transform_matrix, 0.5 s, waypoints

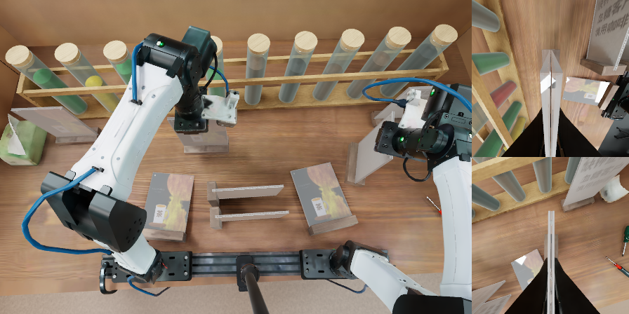R 285 -336 207, 41 -11 -90, -28 -96 -1, 6. L 326 114 216, 1 -2 -100, -100 0 -1, 6. Camera 62 27 786, 31 -1 -95, -2 -100 0
right matrix: 0.867 -0.280 0.412 0.285 -0.259 -0.960 -0.108 -0.336 0.426 -0.013 -0.905 0.207; gripper: 0.006
left matrix: -0.002 -1.000 0.009 0.326 -1.000 0.002 -0.023 0.114 0.023 -0.010 -1.000 0.216; gripper: 0.006

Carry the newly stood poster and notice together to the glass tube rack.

right matrix: 0.719 -0.567 0.403 0.314 -0.496 -0.824 -0.275 -0.348 0.488 -0.003 -0.873 0.229; gripper: 0.000
left matrix: 0.004 -1.000 -0.009 0.343 -1.000 -0.004 -0.007 0.174 0.007 0.009 -1.000 0.213; gripper: 0.000
